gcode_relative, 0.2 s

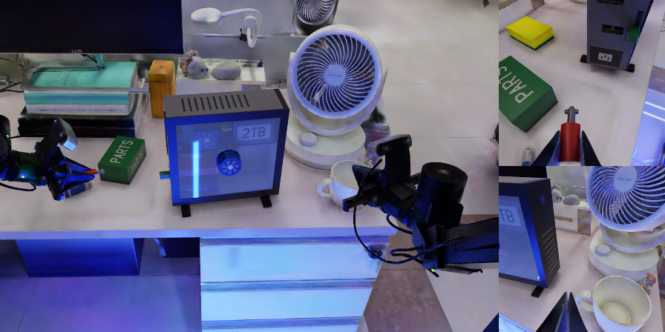R 406 -207 176, 83 52 -18, 53 -85 1, 0. L 415 311 91, 52 -72 -47, -82 -58 -1, 15. Camera -246 -40 699, 77 4 -64, 9 -99 5

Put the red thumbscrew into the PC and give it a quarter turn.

T2 G91 G1 X1.9 Y-24.5 Z38.6 A0.0 B0.3 C-5.1 S0.0
